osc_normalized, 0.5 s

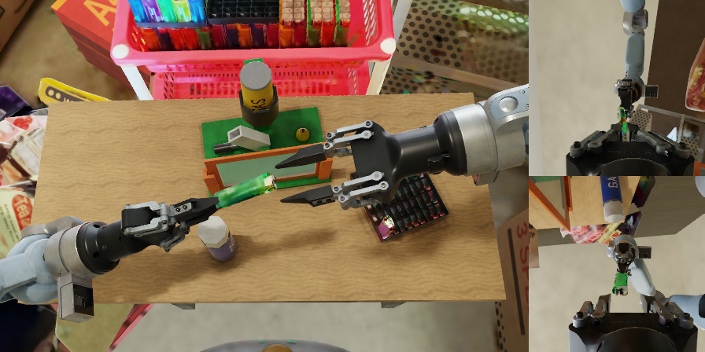R 327 -33 816, -14 96 -23, -99 -11 13, 43. L 315 55 777, 20 -90 39, -7 -41 -91, 9. Camera 136 -29 1364, 34 4 -94, -1 -100 -4

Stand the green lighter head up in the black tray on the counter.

[-0.009, 0.075, -0.017, 0.000, 0.000, 0.000, 0.15, -0.021, -0.025, 0.039, -0.052, -0.014, -0.051, 1.00]
